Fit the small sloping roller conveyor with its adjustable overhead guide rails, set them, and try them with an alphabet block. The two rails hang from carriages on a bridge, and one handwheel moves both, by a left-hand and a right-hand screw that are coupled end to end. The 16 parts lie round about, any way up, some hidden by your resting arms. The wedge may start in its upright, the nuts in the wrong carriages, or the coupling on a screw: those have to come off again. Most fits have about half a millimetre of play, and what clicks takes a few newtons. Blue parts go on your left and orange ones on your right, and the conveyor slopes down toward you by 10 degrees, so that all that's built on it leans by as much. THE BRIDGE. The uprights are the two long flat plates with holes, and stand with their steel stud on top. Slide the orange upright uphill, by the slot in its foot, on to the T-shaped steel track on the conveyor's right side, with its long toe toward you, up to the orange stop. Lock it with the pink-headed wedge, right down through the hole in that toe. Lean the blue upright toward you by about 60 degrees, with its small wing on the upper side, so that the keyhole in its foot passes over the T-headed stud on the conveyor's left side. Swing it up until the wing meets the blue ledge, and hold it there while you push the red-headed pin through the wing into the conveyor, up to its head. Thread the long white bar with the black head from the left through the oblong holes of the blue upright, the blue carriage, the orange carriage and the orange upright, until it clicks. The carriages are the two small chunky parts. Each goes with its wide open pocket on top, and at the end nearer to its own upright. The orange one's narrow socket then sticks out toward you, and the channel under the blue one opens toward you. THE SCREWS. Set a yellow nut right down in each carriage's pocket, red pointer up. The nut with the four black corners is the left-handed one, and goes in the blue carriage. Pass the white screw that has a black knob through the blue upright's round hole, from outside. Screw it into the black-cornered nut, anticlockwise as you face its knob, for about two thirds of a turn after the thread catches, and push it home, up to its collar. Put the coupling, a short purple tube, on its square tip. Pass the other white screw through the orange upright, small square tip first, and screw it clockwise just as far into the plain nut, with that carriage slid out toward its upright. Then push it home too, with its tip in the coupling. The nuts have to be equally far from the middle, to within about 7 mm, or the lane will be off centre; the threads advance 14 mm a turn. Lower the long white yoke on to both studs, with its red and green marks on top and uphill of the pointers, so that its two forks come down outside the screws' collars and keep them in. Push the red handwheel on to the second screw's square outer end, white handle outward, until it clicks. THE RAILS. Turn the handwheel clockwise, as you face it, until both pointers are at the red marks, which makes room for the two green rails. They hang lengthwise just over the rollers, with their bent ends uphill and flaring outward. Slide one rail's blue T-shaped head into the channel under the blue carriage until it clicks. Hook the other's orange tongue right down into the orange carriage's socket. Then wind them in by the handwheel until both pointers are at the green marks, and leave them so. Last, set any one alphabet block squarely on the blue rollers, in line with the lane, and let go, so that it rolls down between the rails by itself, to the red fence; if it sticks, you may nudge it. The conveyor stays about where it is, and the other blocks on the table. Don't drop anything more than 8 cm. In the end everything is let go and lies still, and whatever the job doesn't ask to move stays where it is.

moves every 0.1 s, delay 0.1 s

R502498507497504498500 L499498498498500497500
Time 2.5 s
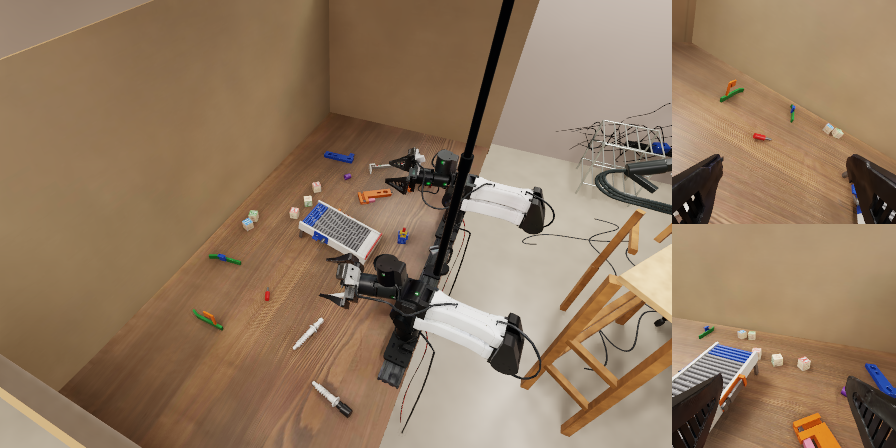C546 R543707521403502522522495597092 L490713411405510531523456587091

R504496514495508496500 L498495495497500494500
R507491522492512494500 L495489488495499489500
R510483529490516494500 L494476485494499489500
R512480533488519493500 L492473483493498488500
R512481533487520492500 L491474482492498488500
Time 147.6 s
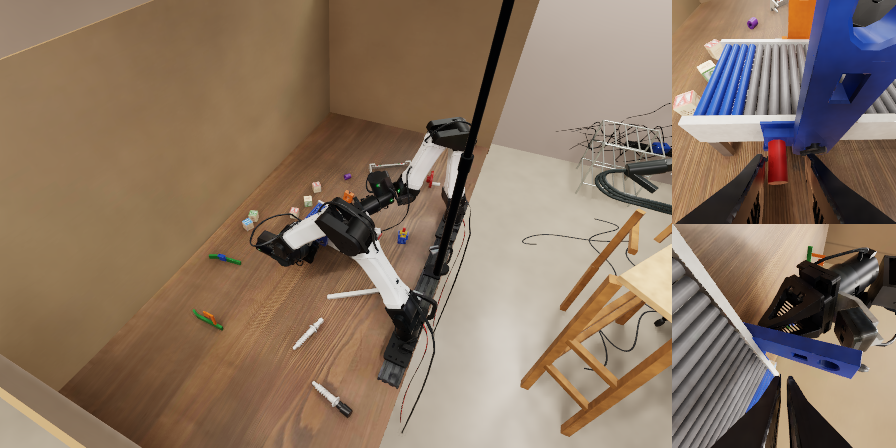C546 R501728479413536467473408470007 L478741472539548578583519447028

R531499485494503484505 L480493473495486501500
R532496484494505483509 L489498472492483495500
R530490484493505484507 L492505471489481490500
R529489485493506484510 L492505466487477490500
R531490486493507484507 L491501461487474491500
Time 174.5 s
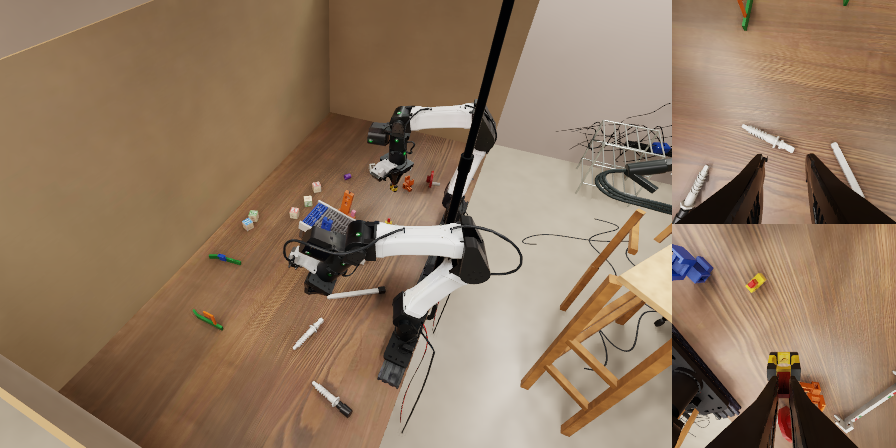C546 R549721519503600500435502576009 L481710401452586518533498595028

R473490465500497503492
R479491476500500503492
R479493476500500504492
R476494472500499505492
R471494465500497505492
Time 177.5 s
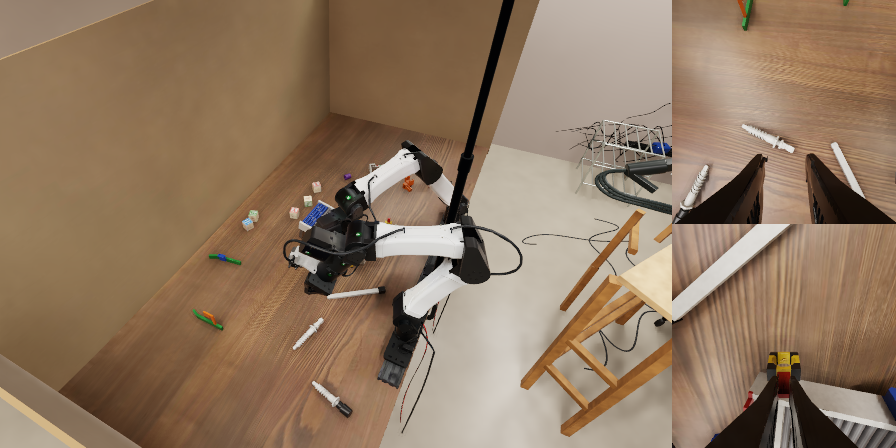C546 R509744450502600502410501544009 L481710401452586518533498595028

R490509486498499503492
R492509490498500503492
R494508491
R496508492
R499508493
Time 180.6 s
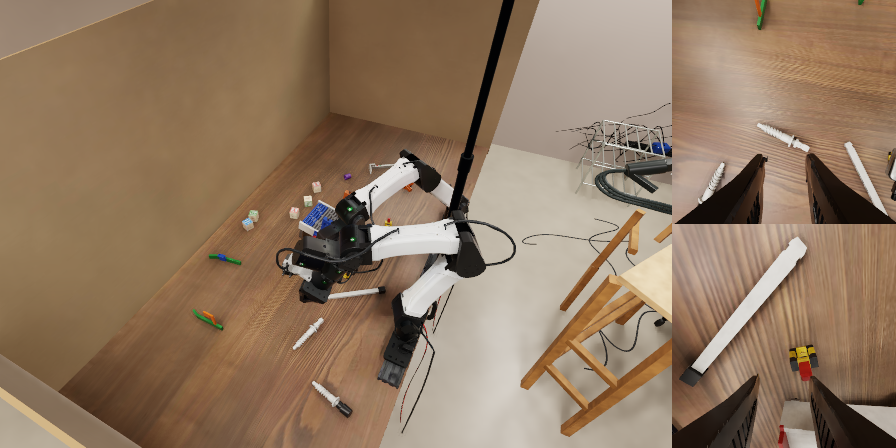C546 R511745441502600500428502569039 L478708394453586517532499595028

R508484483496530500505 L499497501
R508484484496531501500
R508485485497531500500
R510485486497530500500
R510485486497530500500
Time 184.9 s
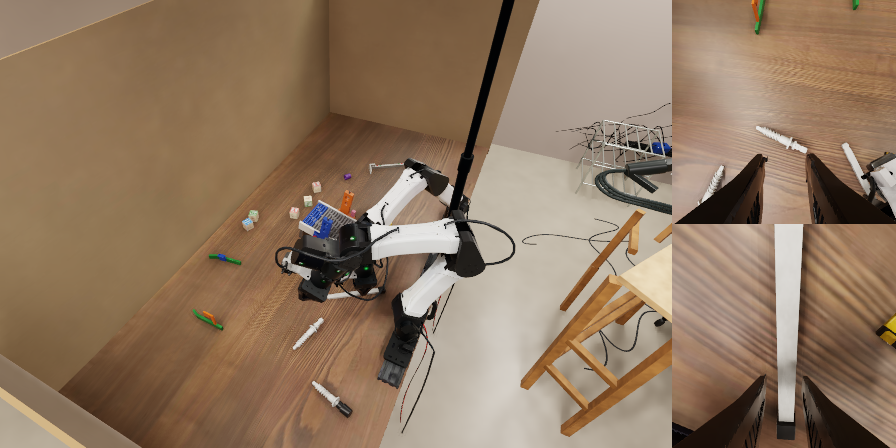C546 R521754429503600495488506599027 L478707394453586519533498594028

R502511502
R502510502502500499493
R502510502502500499493
R502509503
R501507502
R501505501
R500502501
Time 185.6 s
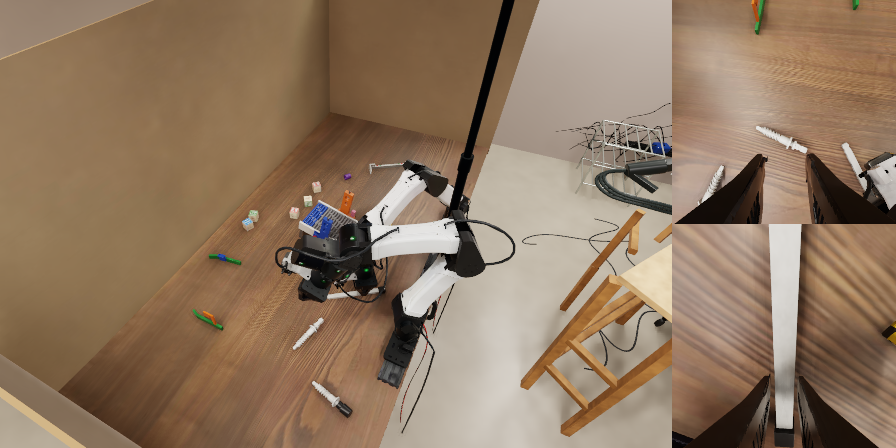C546 R521757429504600496488505599021 L478707394453586519533498594028

R500500500500500500480
R500500500500500500480
R500500500500500500487
R500500500500500500487
R500500500500500500487
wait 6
R496485501499501502490
R492471501498502503490
R488458501497503505490
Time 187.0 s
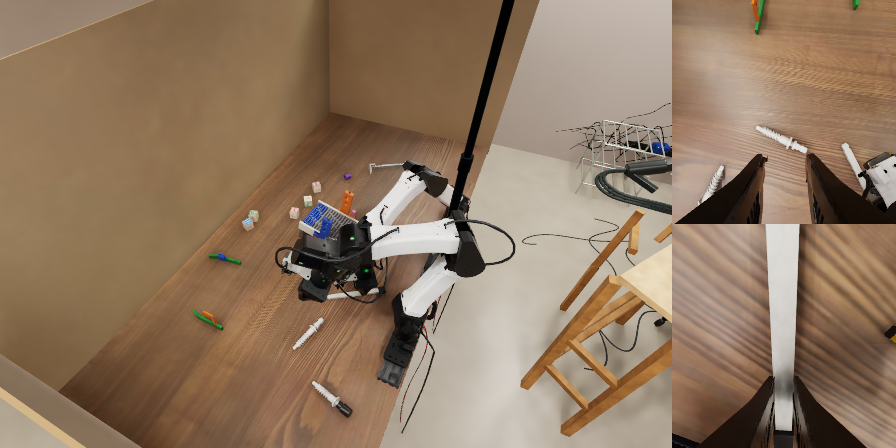C546 R522756430505600497488504599014 L478707394453586519533498594028

R476451507496508511490
R465448513495513517490
R466451516495513517490
R465451522495516518490 L500500508501504500500
R468453525496517518490 L501499515503508500500
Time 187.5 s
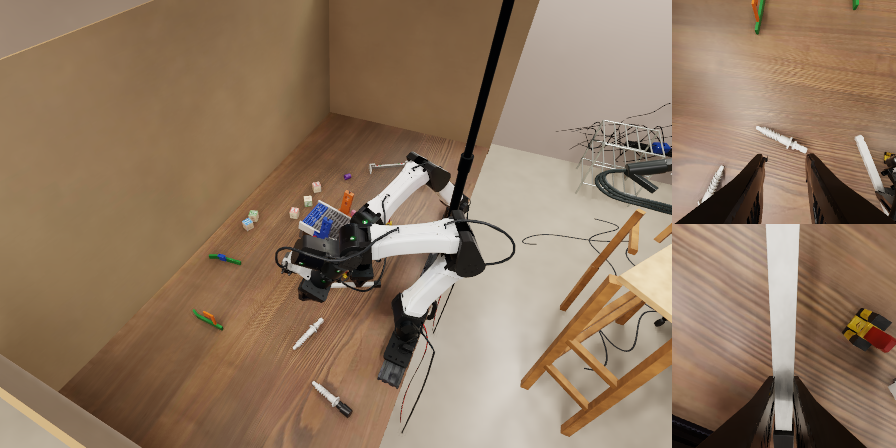C546 R515746432493600493498507600014 L478707394453586519533498594028

R474460522497514516490 L501499516503508500500
R473456524496515517490 L503497527506514500500
R472453526495516519490 L504496536509519500500
R476458524496514516490 L503496533509518500500
R476455527496516517490 L504496536511520500500
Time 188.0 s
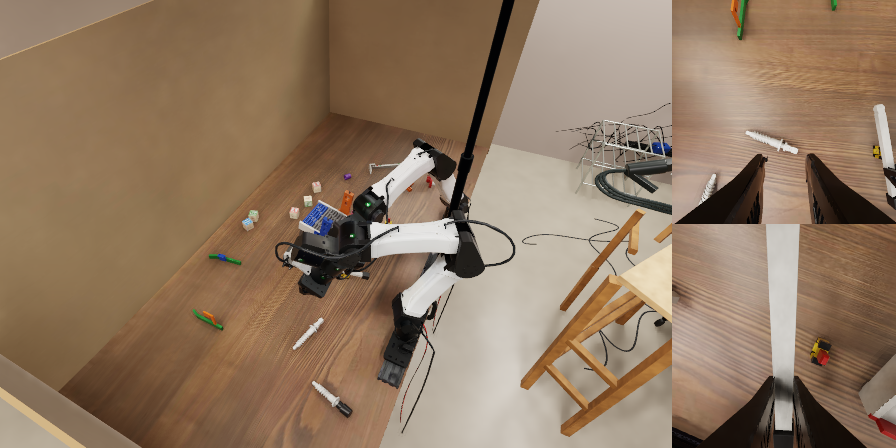C546 R506737439475596491513513598014 L478706400455585528544494589028

R474454529495517518490 L506496541512522500500
R480460526496514515490 L505496535510519500500
R480457530495516516490 L506495537511520500500
R479455532494517518490 L506494540512522500500
R478452537493520520490 L508493546513525500500
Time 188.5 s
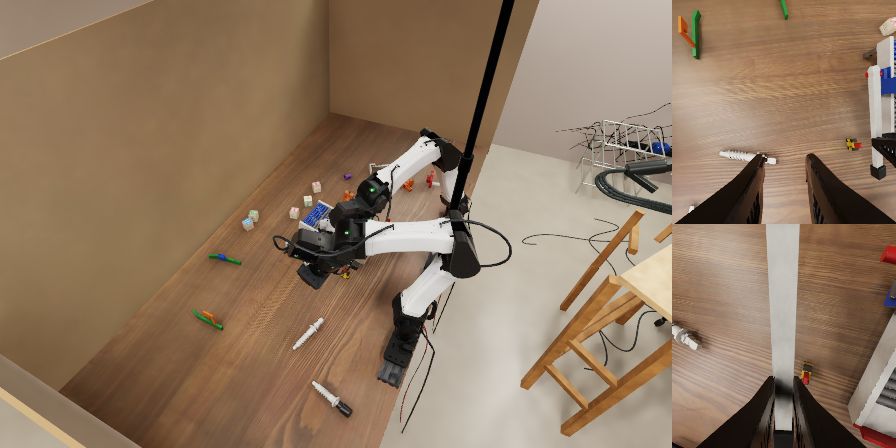C546 R499729445457590491526522594014 L479705411463581545562485577028

R479450540493521521490 L509492547514526500500
R482451542493522521490 L510491547515527500500
R485453542493522521490 L510490547515527500500
R488455544492522520490 L511490547515527501505
R490456546492522520490 L512489547516527501505
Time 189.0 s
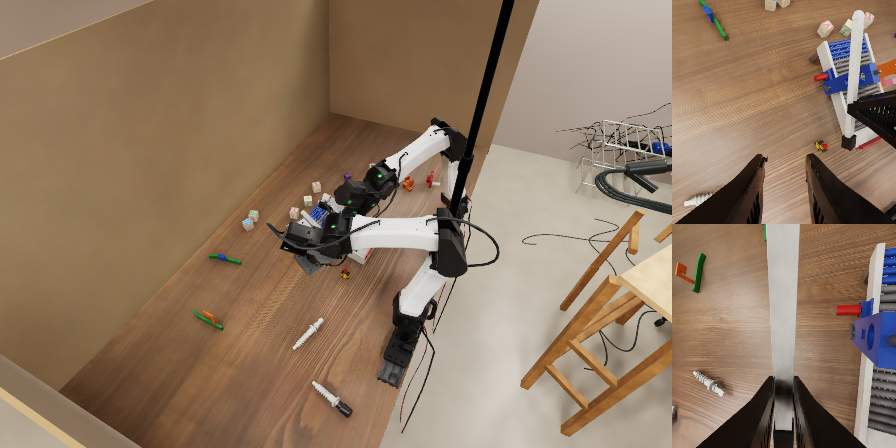C546 R491716458434575495541541581014 L481703428482573566583474550032

R492456547491522520490 L512489546516527500500
R495457547491522521490 L512489546516527500500
R498459547491522520490 L512489546516527501500
R501460547491521520490 L513488545516527501500
R503461548491521520490 L513487544517526501500
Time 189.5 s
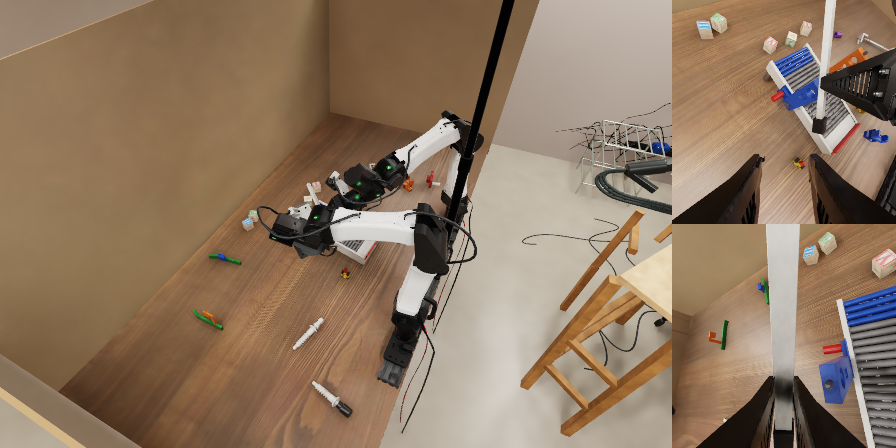C546 R489707471418557504546561565014 L483701444505563578593469519033

R506462548490521520490 L513488544517526501500
R509464544490520519490 L514488544517526500500
R511467538490518518490 L513489542517525500500
R509473529493513514490 L510491531514519501500
R508479525495511511490 L510493528513516501500
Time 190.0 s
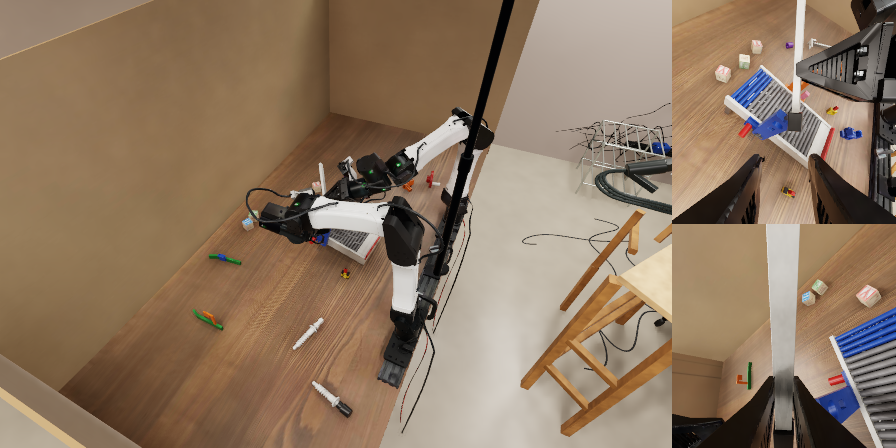C546 R491700481410541514542576549014 L486699458527552581594468489033

R506482523497509509490 L510493526511514501500
R506483523497509508490 L510495526510514500500
R505482521498508507490 L509497522509512499500
R504481518498507507490 L507499518508508498500
R503480515499505506490 L507500516506504497500
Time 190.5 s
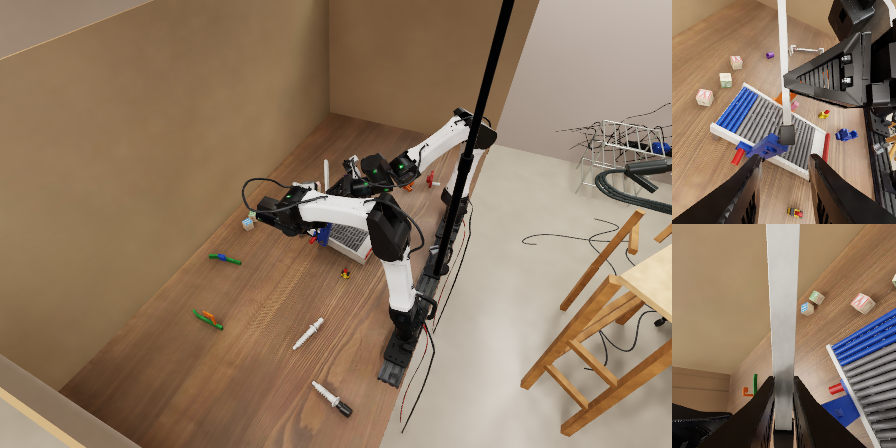C546 R492701484409538517542579545014 L487699464536548580593471476033

R503480514499505505490 L508500515505502496500
R503480513499504505490 L508502515504501495500
R503480513499504505490 L510504514503501493500
R502484510499503504490 L512506512502501491500
R501491506500502503490 L513505509502501491500
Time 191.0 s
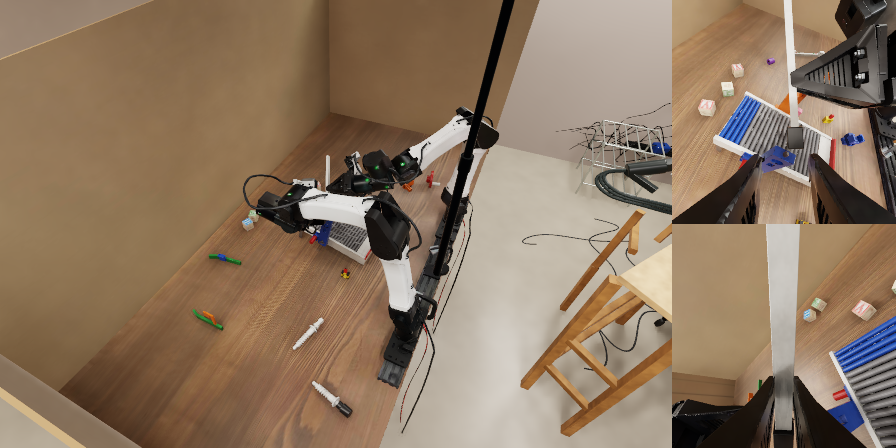C546 R492697487408535520540581543014 L486698468535547581593473475033

R500497502 L512504506502501492500
L512504505502502493500
L511503505503502494500
L511503505503502494500
L509502504502502495500
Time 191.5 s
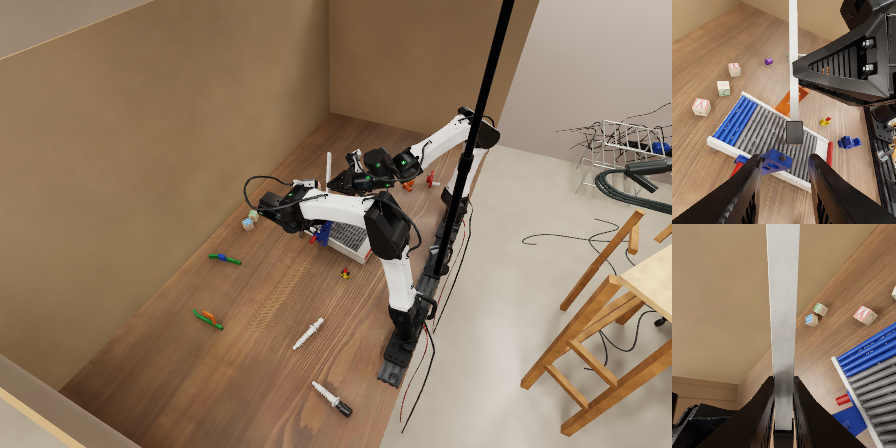C546 R492696488408534520539582542014 L488700469537545581592469475033

L506500502502501497500
L503500501
hold
hold
hold
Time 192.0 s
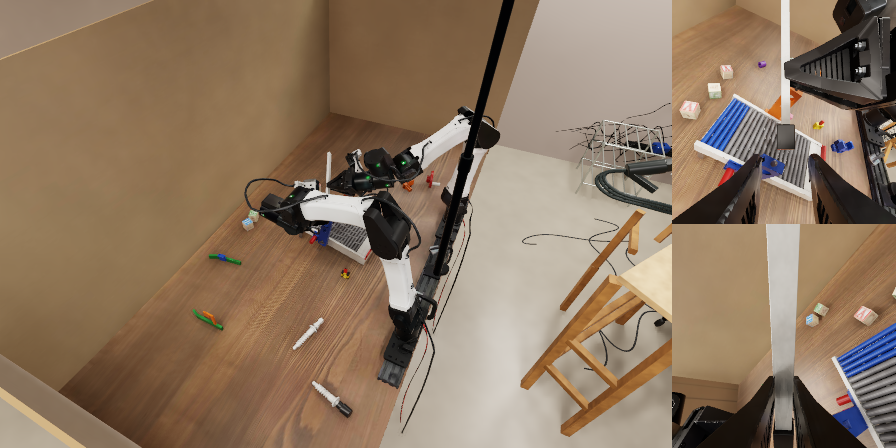C546 R492696488408534520539582542014 L490700469539542582591467474033

hold
L502505505498499500500
L504508509497499500500
L506510510495498498500
L504507506495498499500
L502505504496498500500
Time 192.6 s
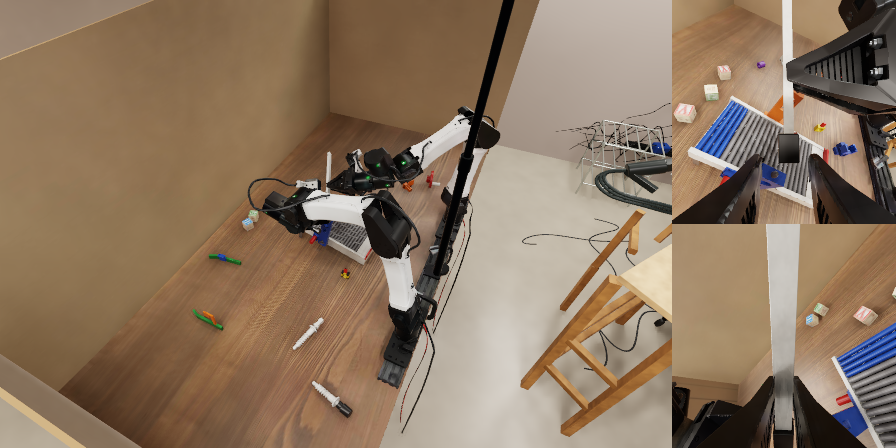C546 R492696488408534520539582542014 L491703474540543581590465474033

L502503504497498502500
L502503505498499503500
L503502504498499503500
L502500503499499503500
L502498501
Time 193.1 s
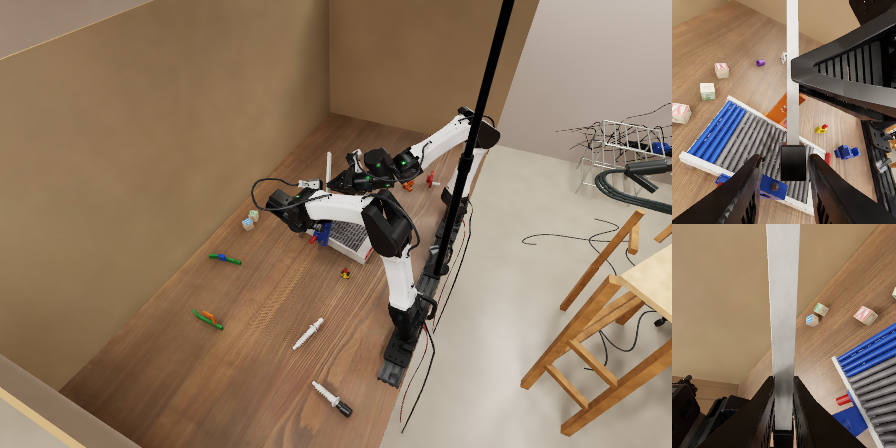C546 R492696488408534520539582542014 L492705476540543581590465473033

L502494500500500502500
L501493499500500502495
L500493498500500503495
L500493498
L500493499
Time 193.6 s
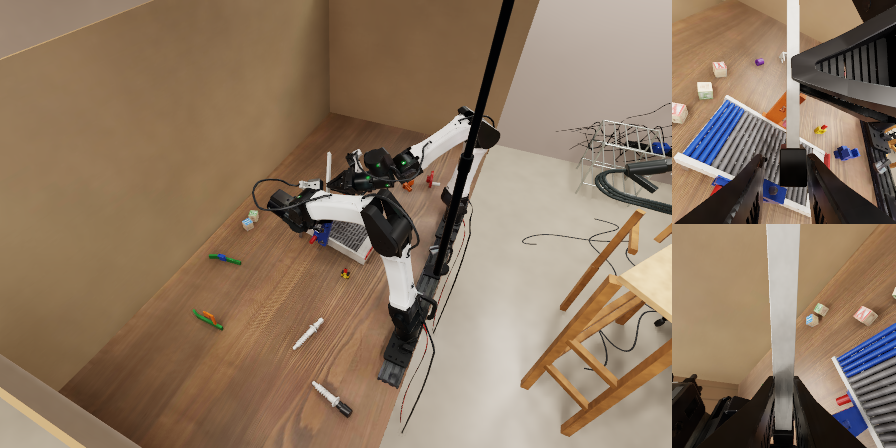C546 R492696488408534520539582542014 L493706477541543581590464474029

L500492499501500503500
L500492499501499503500
L499493499501500503493
L499496499500500502493
hold
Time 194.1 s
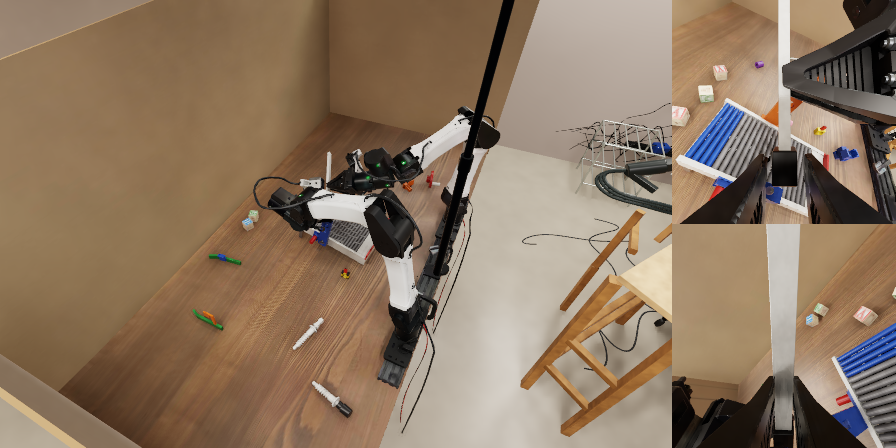C546 R492696488408534520539582542014 L493704476540543581590466473022

L497500501
L497500501
L497500501
L498500501500500501478
L499501500500500500478
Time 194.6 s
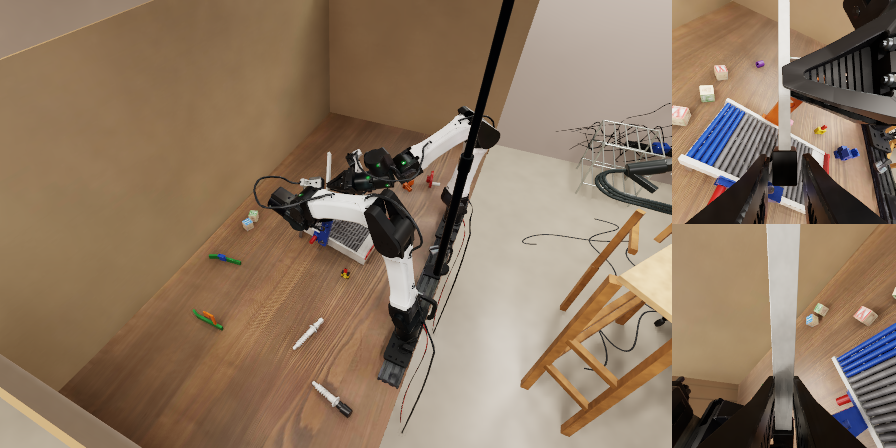C546 R492696488408534520539582542014 L493703476540543581591467473016

L499501500500500500484
L499501500500500500484
L499501500500500500485
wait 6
R500500500500500500516
R500500500500500500516
R512497493500500499513
R525496487500499498500
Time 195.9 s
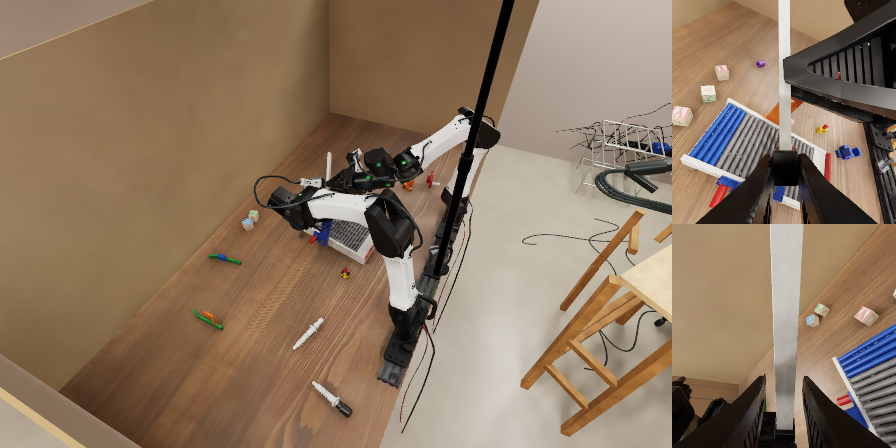C546 R494695487408534520540581543029 L493704476539544581591468473016

R528500476493495500500
R525506466486491502500
R517525467485491500500
R512538468485490498500
R510545469487490496500
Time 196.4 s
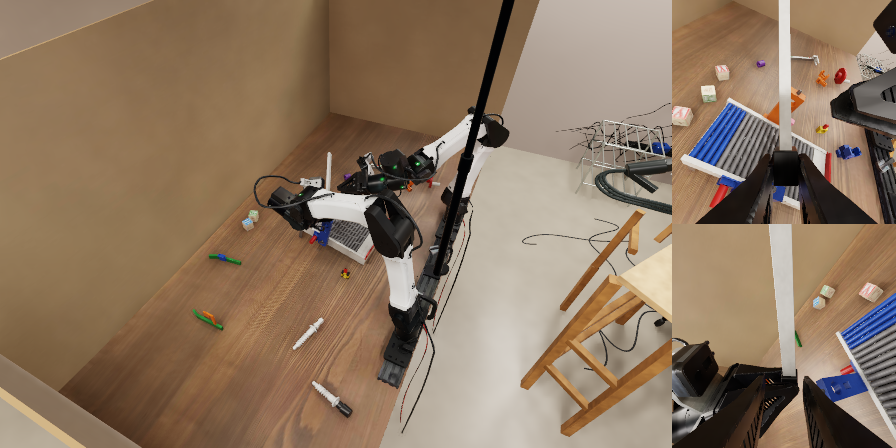C546 R502697479406532509533588535029 L493704476539544581591468473016

R508538474490492496500
R508541477491493496500
R509547479491493496500
R512555480492493495500
R510546483494494495500
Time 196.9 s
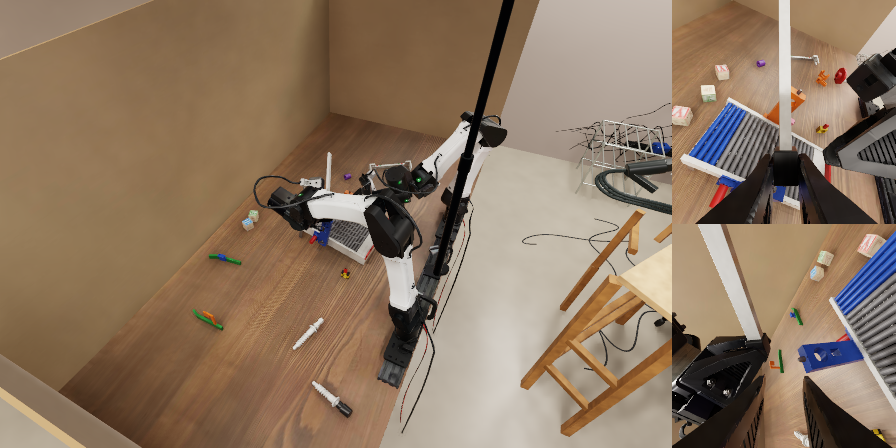C546 R505710474405531499529592525029 L493704476539544581591468473016

R509545485495495495500
R508546487495496497500
R509546488496496495500
R510542489497496495500 L490504493499499505490
R507530487496496499500 L480509486498499510490
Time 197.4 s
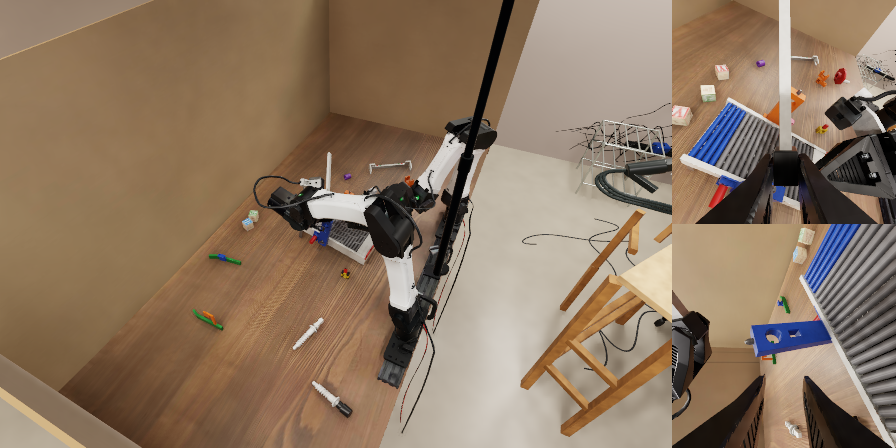C546 R508724471404529494527595518029 L492704476539544581591468474016

R506523488498496498500 L471515479496500517490
R506521490500496495500 L465521475495501523490
R504513492500497496500 L472519480495502521490
R503511491500497497500 L475520476493504521490
R503511492500497497500 L475521472492505522490
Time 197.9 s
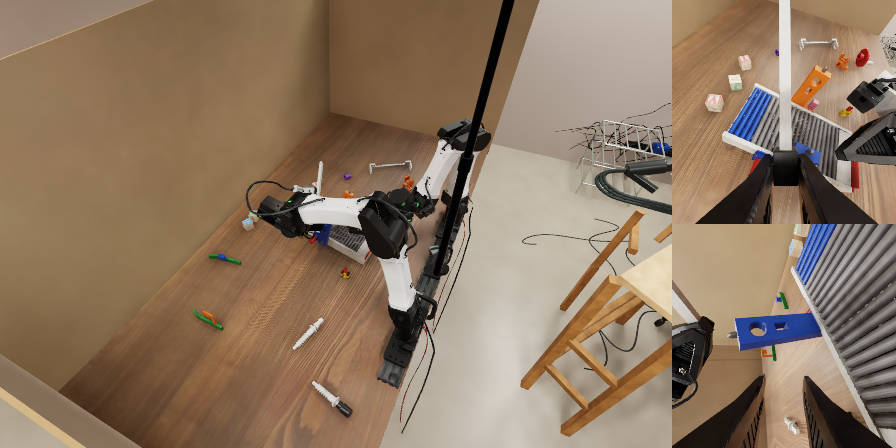C546 R508726471404529494527595517029 L482709469531553579595483474016

R504511492500497497500 L474521471492504522490
R503509494500497497500 L474523467491505522490
R502506496 L476524465489507520490
R501504497 L478523467489507518490
R501503499 L479523465489508518490
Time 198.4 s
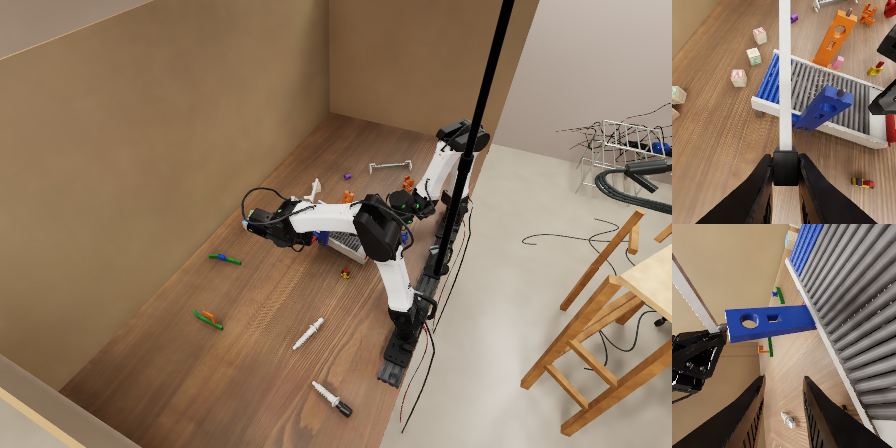C546 R509729469405531491529594518029 L472716456521566573595503470016

L481522462488508518490
L482521463489508517490
L483521460488509515490
L486523458487510513490
L488519465489508511490
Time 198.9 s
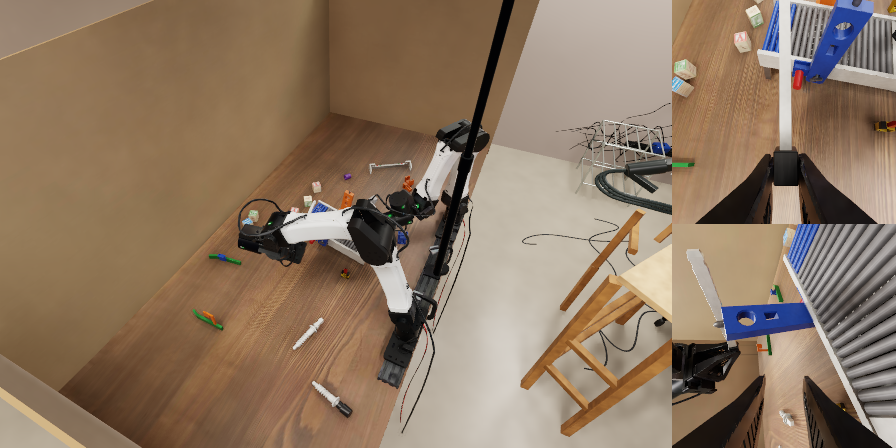C546 R509729468405531491529594518029 L466722444515575565592513463016

L490518467489509511490
L493516467489509510490
L494516466490509509490
L494516466490508507490
L497514472491507505490
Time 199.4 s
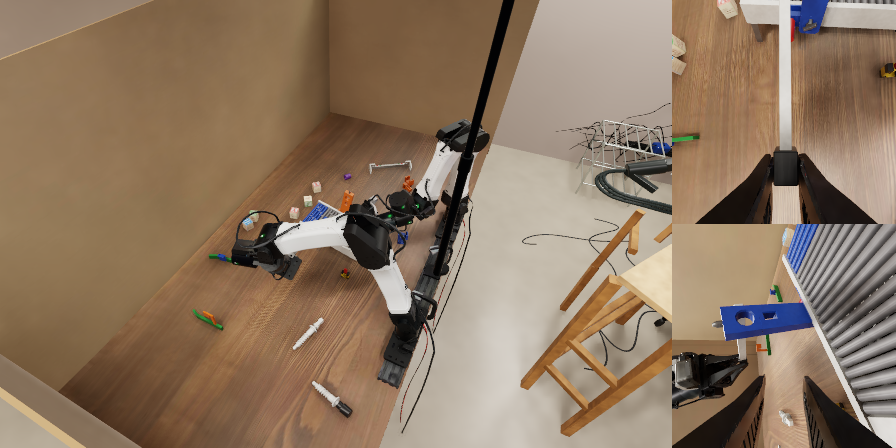C546 R509729468406531491530594518029 L462727433512582557587519454016

L498511477492506504490
L503508488494505504490
L506507496495504503490
L509507500495504501490
L511507501496503500490
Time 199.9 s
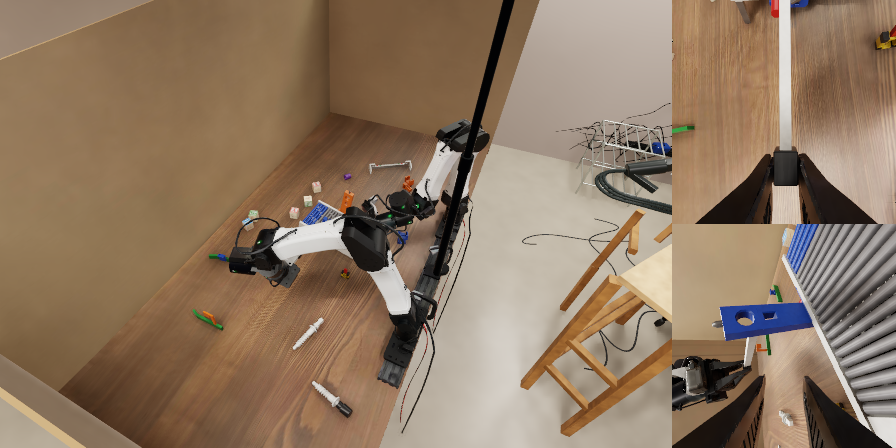C546 R509729468406532491530594518029 L462729429511584553584520450016

L513506503496502500490
L513506504496502500490
L514504504496501500490
L513501504496500500490
L512499502496500500490
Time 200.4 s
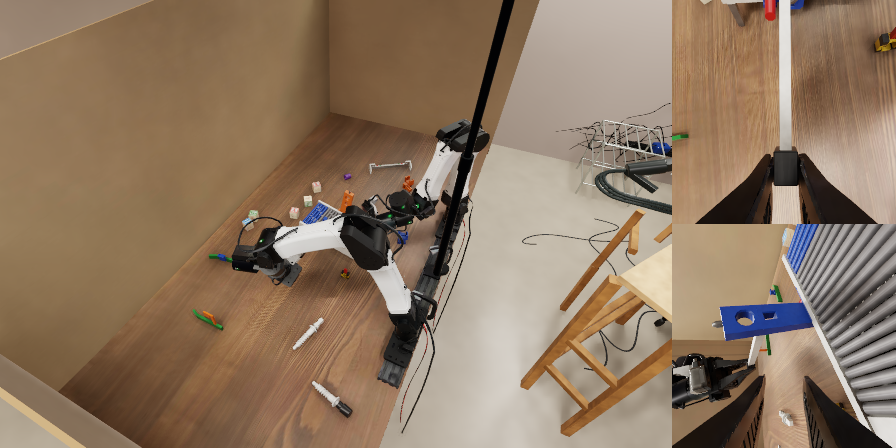C546 R509729468406532491530594518029 L464731432514584552584518448016

L509497500497500501490
L508497498497500502490
L508496497497500502490
L508496497497500502490
L508496497497501502490
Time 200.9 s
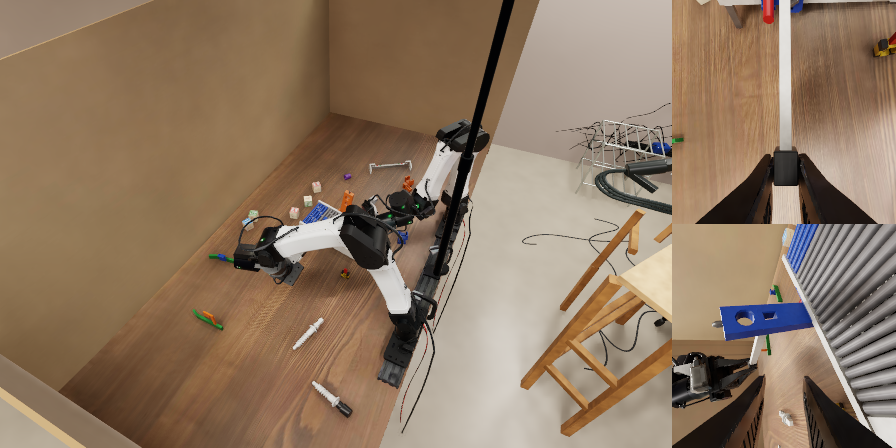C546 R509729468406532491530594518029 L465731433514585552584518448016

L505497497497501502490
L503499498
L502502498
L502502499
hold
